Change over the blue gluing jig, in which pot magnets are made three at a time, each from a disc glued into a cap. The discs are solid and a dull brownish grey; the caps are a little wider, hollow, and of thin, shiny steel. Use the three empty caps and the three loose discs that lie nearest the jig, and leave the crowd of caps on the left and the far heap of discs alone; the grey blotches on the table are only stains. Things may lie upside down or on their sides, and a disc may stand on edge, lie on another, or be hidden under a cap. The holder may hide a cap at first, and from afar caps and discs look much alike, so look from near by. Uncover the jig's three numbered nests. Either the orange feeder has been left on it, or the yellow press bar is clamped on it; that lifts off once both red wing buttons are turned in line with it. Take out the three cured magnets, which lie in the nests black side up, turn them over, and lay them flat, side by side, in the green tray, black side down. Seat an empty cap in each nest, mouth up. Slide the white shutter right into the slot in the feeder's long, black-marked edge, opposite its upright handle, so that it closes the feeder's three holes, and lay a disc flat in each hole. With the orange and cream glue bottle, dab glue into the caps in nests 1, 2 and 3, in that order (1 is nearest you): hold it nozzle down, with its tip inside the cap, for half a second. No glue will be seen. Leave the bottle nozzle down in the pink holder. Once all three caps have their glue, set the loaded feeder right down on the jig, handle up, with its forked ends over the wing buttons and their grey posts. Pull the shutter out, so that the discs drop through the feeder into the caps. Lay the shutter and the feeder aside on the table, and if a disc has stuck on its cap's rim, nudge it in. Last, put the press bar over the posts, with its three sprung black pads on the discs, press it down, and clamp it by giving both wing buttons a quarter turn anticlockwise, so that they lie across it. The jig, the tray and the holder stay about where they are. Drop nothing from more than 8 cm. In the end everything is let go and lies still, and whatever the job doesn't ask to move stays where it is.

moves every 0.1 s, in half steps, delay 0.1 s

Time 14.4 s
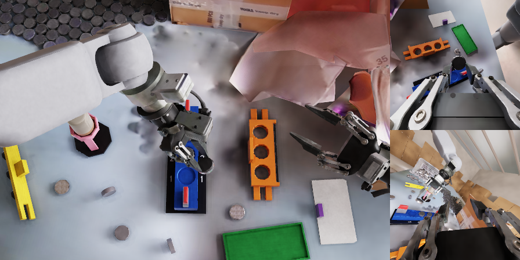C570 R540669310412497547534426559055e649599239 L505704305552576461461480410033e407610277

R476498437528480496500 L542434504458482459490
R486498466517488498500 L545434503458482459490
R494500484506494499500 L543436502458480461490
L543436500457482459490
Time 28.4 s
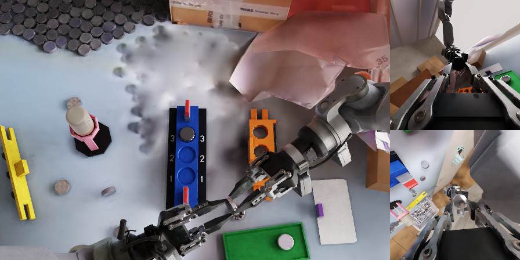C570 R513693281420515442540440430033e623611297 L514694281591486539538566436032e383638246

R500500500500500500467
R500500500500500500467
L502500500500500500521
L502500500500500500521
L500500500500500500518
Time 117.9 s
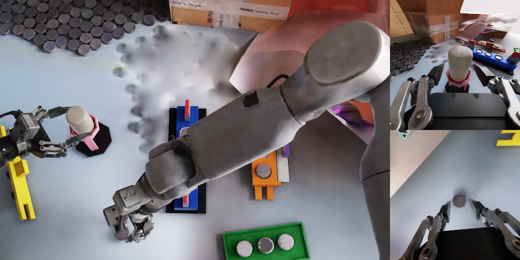C570 R454749276457587474448500585045e557630319 L435720335578537550554500416067e378627234

R501500496500498500460 L498500501500500500460
R500500498500500500468 L500500502500500500460
R500500500500500500468 L500498502500500500460
R500500498500500500468 L500498502500500500460
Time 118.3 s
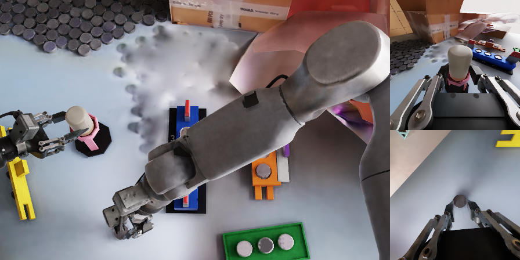C570 R454749276457587474448500585032e557629319 L435721335578537550554500416045e378627234

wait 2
R502476499 L500492502
R502452499 L500484502
R519418515 L502470500
R540400528 L502462499
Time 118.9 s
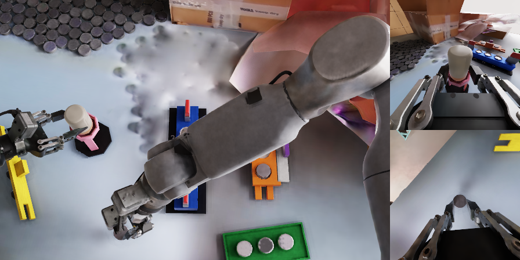C570 R456741275458587473447501585032e562623319 L435718335578538550554500416045e377626232

R561398544 L502448500e491492459
R573402548 L502438500e490492454
R585424556 L503420503
R592444561e590420466 L506414501
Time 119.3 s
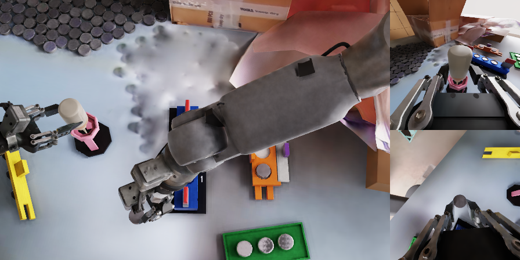C570 R470722284457586473447500585032e578608316 L434707335578538550554499416045e376624225

R604466564e590432460 L522416495
R611476570 L538426489
R615488571 L582450466
R615494571 L617472450
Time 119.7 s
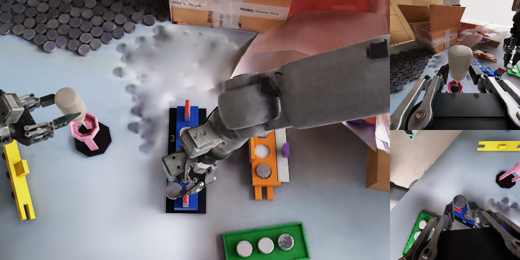C570 R492717296457586473446500584032e597598309 L440693333577538551555501417045e375622216

R616502571 L641486435500506498490
R614508573e566488456 L641492435500506498490
R610518572e552494465 L639494435501506496490
R610526572 L640498433501506496490
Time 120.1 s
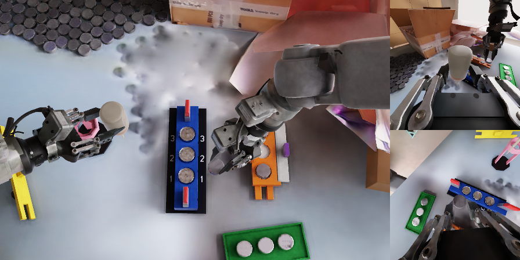C570 R514718309457586473446500584032e612597301 L467692322578537551554501416045e375622212

R603546566 L635510434
R598564561 L636516432499506498490
R587582548 L601548446497506497490
R575592541 L570576459
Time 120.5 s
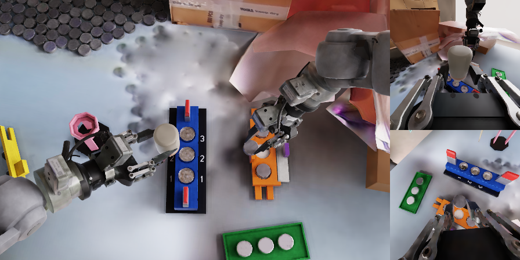C570 R531727320457586474446499584032e617601299 L489695313579536550553502415045e375623217

R544576521e482532522 L530576478
R519558507e478520522 L509560490
R502528499 L498530501
R502510499 L498514500
